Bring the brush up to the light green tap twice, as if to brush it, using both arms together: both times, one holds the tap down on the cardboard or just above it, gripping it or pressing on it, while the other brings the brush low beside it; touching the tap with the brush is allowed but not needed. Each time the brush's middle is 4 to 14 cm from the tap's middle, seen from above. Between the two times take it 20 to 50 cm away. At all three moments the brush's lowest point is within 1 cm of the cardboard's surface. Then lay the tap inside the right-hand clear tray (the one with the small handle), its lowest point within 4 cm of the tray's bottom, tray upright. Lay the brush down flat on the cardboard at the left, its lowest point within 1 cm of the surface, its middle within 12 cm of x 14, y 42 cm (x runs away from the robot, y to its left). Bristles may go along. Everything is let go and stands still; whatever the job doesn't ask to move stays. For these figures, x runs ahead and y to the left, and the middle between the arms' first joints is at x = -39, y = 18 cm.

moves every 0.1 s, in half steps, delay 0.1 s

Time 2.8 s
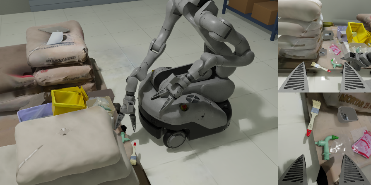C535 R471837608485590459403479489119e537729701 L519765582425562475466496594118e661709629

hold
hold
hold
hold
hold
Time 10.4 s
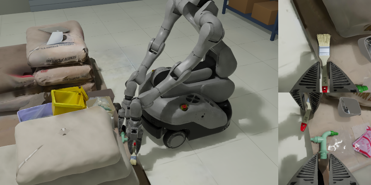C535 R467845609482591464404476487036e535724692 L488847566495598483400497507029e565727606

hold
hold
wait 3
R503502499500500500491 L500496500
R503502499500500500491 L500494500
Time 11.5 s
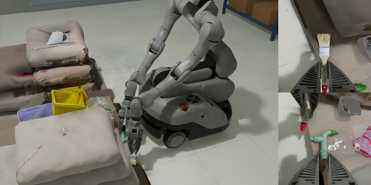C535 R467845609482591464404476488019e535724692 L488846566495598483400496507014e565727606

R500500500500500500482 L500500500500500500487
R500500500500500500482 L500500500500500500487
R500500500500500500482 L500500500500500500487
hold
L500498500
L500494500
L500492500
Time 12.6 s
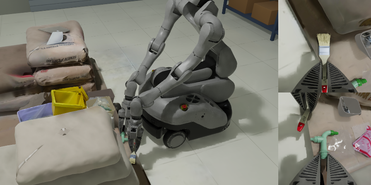C535 R467845609482591464404476488018e535724692 L487845569493599484402496520014e567728606

L503502514498538499490
L505500510498536499490
L504502508498536499490
L500502504498536499490
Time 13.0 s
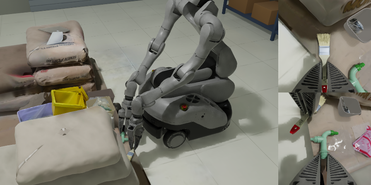C535 R467845609482591464404476488018e535724692 L486845573489599487411496545014e570729603

L501502503499536497490
L499500502499538497490
L496498500498538499490
L495498496498536499490e497488469
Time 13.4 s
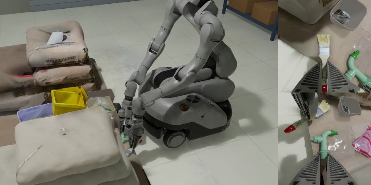C535 R467845609482591464404476488018e535724692 L485845576486599491427496568014e570727597

L496500494498536499490
L492498497498536499490
L493498491496536499490
L492498488498534499490
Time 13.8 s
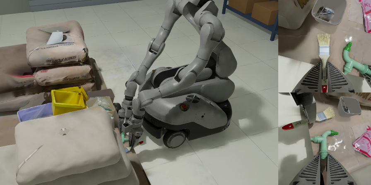C535 R467845609482591464404476488018e535724692 L483846578484599495448496585014e567723591

L495496485498518499490
L495496483496518499490
L491498495498526499490
L492496486497522501490
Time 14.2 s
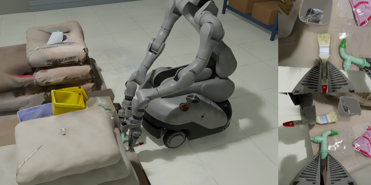C535 R467845609482591464404476488018e535724692 L482846579483599498464496593014e564719585

L492496482497518501490
L490496488497520501490e476468472
L486494486497522501490e472464473
L488492474497514501490
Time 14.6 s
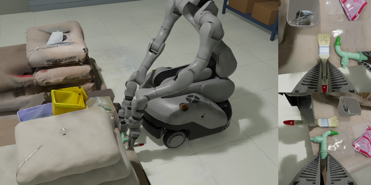C535 R467845609482591464404476488018e535724692 L481846579483599501479496598014e560714581

L486494480497514501490
L485496488497518501490
L483494487497520501490
L486494486497516501490
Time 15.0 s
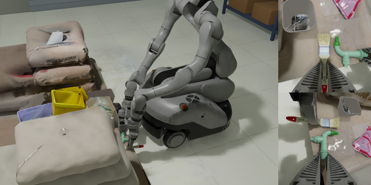C535 R467845609482591464404476488018e535724692 L479846578484599502491496600014e556710579

L486494486499516502490
L485496488499518502490
L484494486497516501490
L487492489497508501490
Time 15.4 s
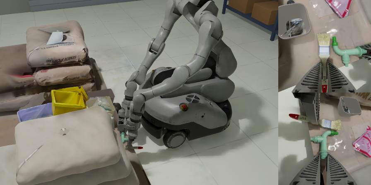C535 R467845609482591464404476488018e535724692 L478846577484599504503496600014e553707579

L489494494
L495498496
L495498496
L495498496
L495498496
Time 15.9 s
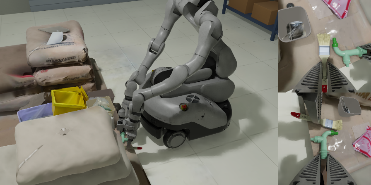C535 R467845609482591464404476488018e535724692 L477846577484599504503497600014e551706579

hold
hold
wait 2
L506500489500506500490
L512500479497510501490
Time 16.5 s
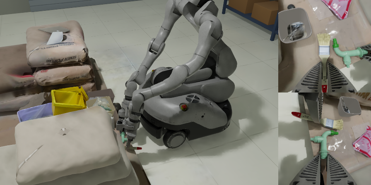C535 R467845609482591464404476488018e535724692 L477846577484599504505496600014e552705579

L514496469497510501490
L519500473498512499490
L513502477498508499490
L508500477497508501490
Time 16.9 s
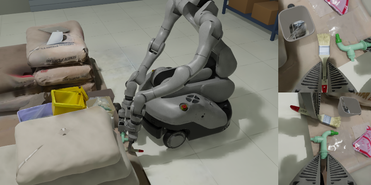C535 R467845609482591464404476488018e535724692 L480845571484599504513498599014e554705576

L512498474497510501490
L515498471497510501490
L517500472497510501490
L517502472498512499490
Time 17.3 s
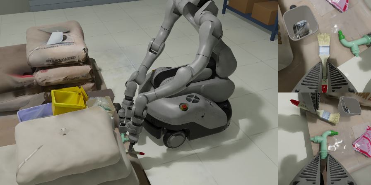C535 R467845609482591464404476488018e535724692 L482845566483598503520500598014e556704573

L517502472498512499490
L506498479497506501490
L508498479497506501490
L513500477497510501490
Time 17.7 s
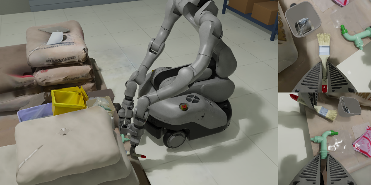C535 R467845609482591464404476488018e535724692 L484845562483598503527501596014e558703570

L517502472497510501490
L517502472498510499490
L519500473498512499490
L513498471497510501490
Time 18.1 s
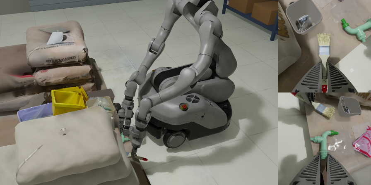C535 R467845609482591464404476488018e535724692 L488845557483599503535503594014e560702568

L508498479497506501490
L511500483499508502490
L514500480499510502490
L519502473498510499490
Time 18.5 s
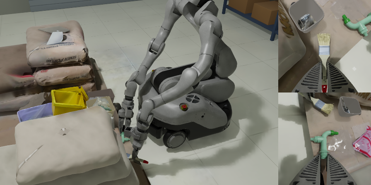C535 R467845609482591464404476488018e535724692 L489845553482598503540504591014e562701566

L515502476498510499490
L508498479497506501490
L506498485497504501490
L503500497
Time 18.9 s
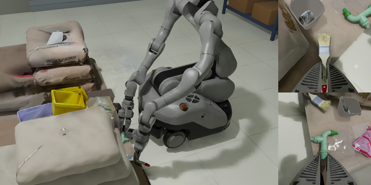C535 R467845609482591464404476488018e535724692 L491845549482598503545506589014e563701565

L500502506500498500490
L496502518503492499490
L490502526503488499490
L487502529503488499490
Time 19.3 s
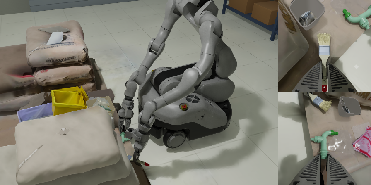C535 R467845609482591464404476488018e535724692 L490845551482598502542506591014e563701565

L490502528504490500490
L490502528504488500490
L490502526503486499490
L491504531503488497490
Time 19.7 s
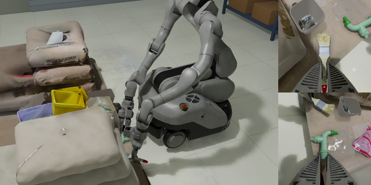C535 R467845609482591464404476488018e535724692 L487844556482598503534504594014e561702568

L491504531503488497490
L484500531503488499490
L486500531503488499490
L492500521503492499490
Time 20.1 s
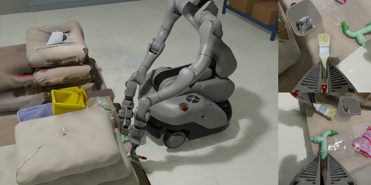C535 R467845609482591464404476488018e535724692 L484845562483599503527502596014e558703570

L493500519502492501490
L489500524504488501490
L491504531504488500490
L493504530503488497490
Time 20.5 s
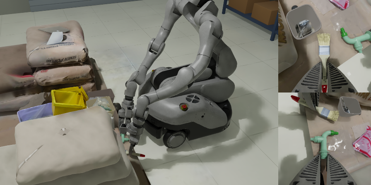C535 R467845609482591464404476488018e535724692 L482845565482598503521501598014e557704572

L494502528503490497490
L491500524503492499490
L491500518502492501490
L494500517502492501490
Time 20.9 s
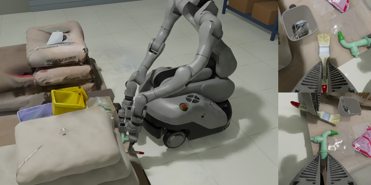C535 R467845609482591464404476488018e535724692 L480845569483598503515500599014e555705575

L500502517503494499490
L499502519503494499490
L496502516503494499490
L499504515503494499490
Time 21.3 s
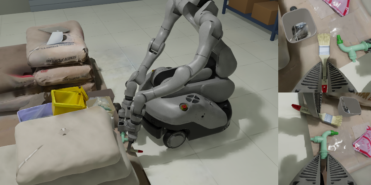C535 R467845609482591464404476488018e535724692 L479845572483599503511499599014e554705576

L497500514503494499490
L498500512
L498500512502496501490
L496500511502494501490
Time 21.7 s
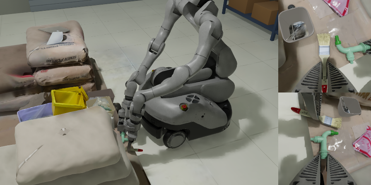C535 R467845609482591464404476488018e535724692 L477845573483598503509498600014e553706578

L500502513
L501502513503496499490
L498500510503494499490
L498500510503494499490
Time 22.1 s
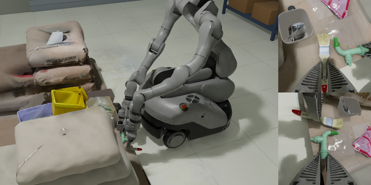C535 R467845609482591464404476488018e535724692 L477845575483598503506498600014e553706578

L498500512
L499502508
L500506504
L499504502
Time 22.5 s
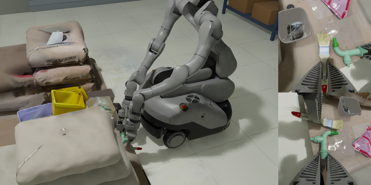C535 R467845609482591464404476488018e535724692 L477846576483599504504497600014e552706579

hold
hold
hold
L499500502500498500514
L499500502500498500509
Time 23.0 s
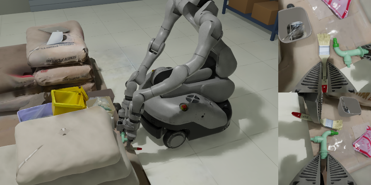C535 R467845609482591464404476488018e535724693 L477846576483598504504497600015e551706579

R500488500 L501500503500500500519
R500476500 L502500501500500500513
R498474506 L504500500500500500508
R499452508 L506478500
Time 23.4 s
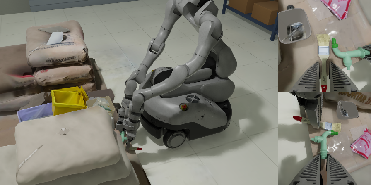C535 R467841608482591463404476488018e535726696 L476846577483598504504497600032e554706578

R499428508 L506454502
R492418516497506501490 L520428499500498506500
R488416526494510500490 L531408497497494514500
R484418537492512499490 L554416492494494523500
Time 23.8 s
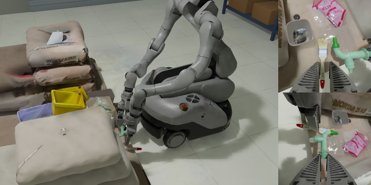C535 R466824609482590461403476491018e536729705 L476830576476597503500497600033e569710572

R480418542489514500490 L566432501496494528500e679540477
R481424544489516500490 L574444506496492528500e675520488
R486428544489516500490 L565442496495490532500
R489444534492512499490 L554456505497494525500
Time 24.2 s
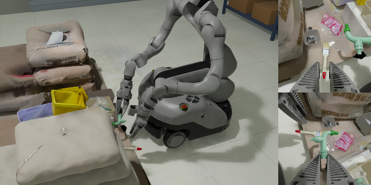C535 R462806616477586455403476503018e537732715 L485813574453588497493500600033e599716569

R491460529494510500490 L547472511498496516500
R496482518497506501490 L525486507499498508500
R501498509 L514500509e515490495
R500502506 L501498503e501492492
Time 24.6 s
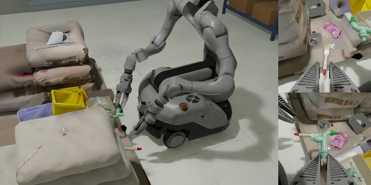C535 R461801619475585454403476508018e538733719 L491810575447585496491499600033e614715570

R499502504 L498496499
R499502504 L498496499
R499502504
hold
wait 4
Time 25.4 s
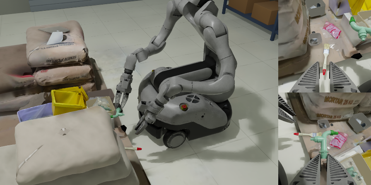C535 R461801620475585454403476508018e538733719 L491809575447585496491500600033e614715569

R489500513501504498490e499500502
R460498549500518496490e504502506
R424496602496534492490e510504514
R410502650497546490490e517506523
R412510691498556489490e521508529
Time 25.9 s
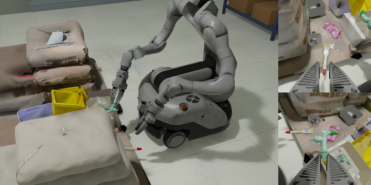C535 R446800639469586459407480530018e539733722 L491809575447585496491500600033e614714569

R426514718498560489490e524508532
R445516729502556490490e525506535
R468516714502550490490e522504534
R486512672500540494490e519504528
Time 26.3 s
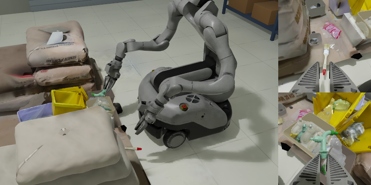C535 R432802685461588473426487565018e543734727 L491809575447585496491500600033e614714569

R498508608501524496490e515502518
R504504542501510498490e508502507
R501500509
hold
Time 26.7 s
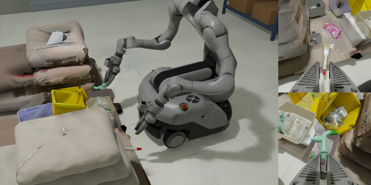C535 R432803699460589478433487573018e545735730 L491809575447585496491500600033e614714569

hold
hold
hold
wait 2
R499512497504500495490
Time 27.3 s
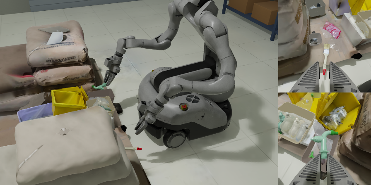C535 R432803699459589478433487573018e544734730 L491809575447585496491500600033e614714569

R497524497508502490490
R489520496510502491490
R484516498510502491490
R485520499510502489490
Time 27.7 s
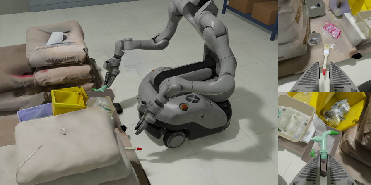C535 R433809698467593484433489573018e538733727 L491809575447585496491500600033e614714569

R483520500510502489490e457486461
R484518498512502492490e461484456
R490510486504500495490
R490510492503500497490
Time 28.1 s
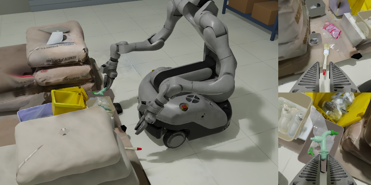C535 R431814699473596490433488573018e531731721 L491809575447585496491500600033e614714569

R491518497503500497490
R490522492503500497490
R492520488503500497490e488490464
R492516488503500497490e488490464
